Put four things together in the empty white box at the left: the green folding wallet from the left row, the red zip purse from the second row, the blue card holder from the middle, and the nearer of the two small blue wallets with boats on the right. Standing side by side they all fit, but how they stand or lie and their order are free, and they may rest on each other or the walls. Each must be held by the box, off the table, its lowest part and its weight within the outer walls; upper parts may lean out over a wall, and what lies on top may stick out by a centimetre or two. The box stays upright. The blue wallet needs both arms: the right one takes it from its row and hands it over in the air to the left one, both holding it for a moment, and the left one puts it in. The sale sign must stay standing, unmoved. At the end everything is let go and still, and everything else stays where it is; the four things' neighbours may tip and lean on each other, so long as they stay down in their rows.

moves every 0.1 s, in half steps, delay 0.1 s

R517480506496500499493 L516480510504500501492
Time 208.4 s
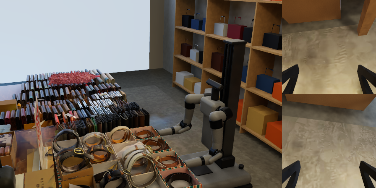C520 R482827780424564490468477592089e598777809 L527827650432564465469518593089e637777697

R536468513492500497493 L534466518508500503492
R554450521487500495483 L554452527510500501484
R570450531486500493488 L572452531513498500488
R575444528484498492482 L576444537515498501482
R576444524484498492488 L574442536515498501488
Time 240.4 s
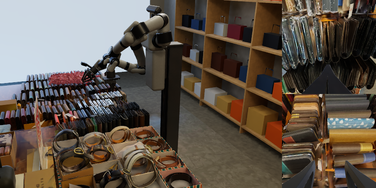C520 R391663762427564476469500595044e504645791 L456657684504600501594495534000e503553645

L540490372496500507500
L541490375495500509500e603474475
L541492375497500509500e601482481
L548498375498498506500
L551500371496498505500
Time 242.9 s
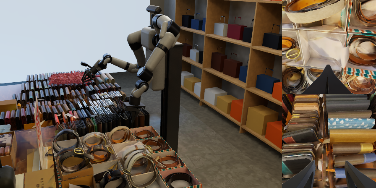C520 R391663762427564476469500595044e504645791 L490664588487599489593515533000e541551635

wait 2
L492482525503500497514
L483466551505500491509
L469460587506498489511
L469462599504494489505
L470480616503496491506
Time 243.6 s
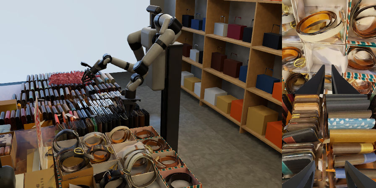C520 R391663762427564476469500595044e504645791 L484658601491599493594511531011e543548637

L465492619502496494500
L467502624503496492505
L463504629503498492500
L461502628502498494505
L462504627502498494500e447518489
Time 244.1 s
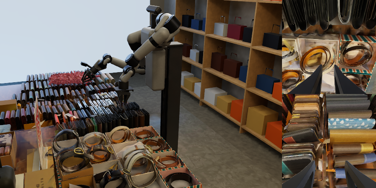C520 R391663762427564476469500595044e504645791 L474657636496600497594505535019e538546638

L462504627502500494505e437526487
L471510632505498491500
L475512631503498491505
L465506632503500492500
L468508635503500492505
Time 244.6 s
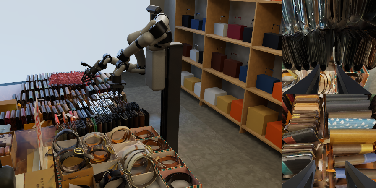C520 R391663761427564476469500595044e504645791 L461657668498600500593502536026e519554638

L475514633503500492500
L481522633503502492500
L482526629500502494500
L484534623497500495500e409610552
L489536623
